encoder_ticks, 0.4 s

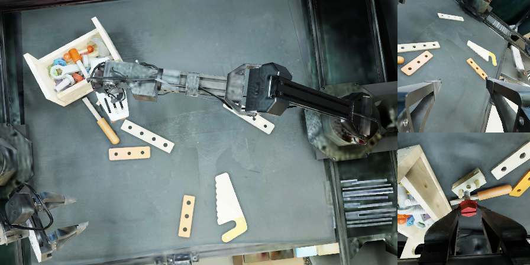R joints -14 51 -51 8 74 152, 121 149 89, -6 28 -96, -97 -23 -1, 24. L joints -68 -24 52 -112 -69 39, -143 209 196, 17 -86 -49, -81 -40 43, 61. Camera -76 -63 1097, 9 -2 -100, -12 -99 0
1887,2630,1471,2136,2888,3782,24,1274,1778,2645,770,1264,2494,61

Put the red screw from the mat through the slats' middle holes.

1892,2640,1478,2132,2885,3788,0,1274,1778,2645,770,1264,2494,61
